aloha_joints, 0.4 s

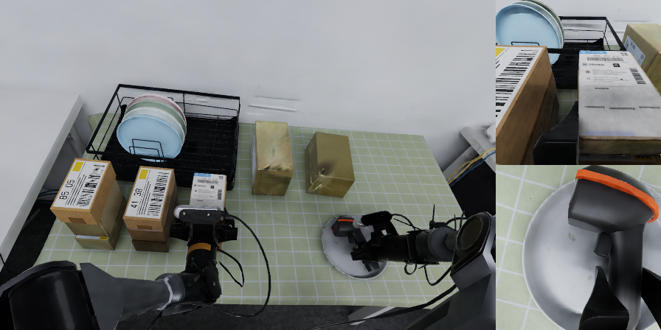R joints -35 104 -32 62 15 -106, 257 -422 30, 33 6 -94, 17 -99 0, 39. L joints -62 115 -54 -75 -53 32, 340 -5 134, 90 -11 -42, -12 -99 -2, 76. Camera 0 4 765, 60 -16 -79, -12 -99 11
[-1.075, 2.005, -0.934, -1.313, -0.933, 0.552, 0.76, -0.619, 1.822, -0.557, 1.085, 0.268, -1.842, 0.40]

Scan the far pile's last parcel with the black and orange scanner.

[-1.075, 2.005, -0.934, -1.312, -0.933, 0.552, 1.00, -0.619, 1.822, -0.557, 1.075, 0.271, -1.834, 0.70]
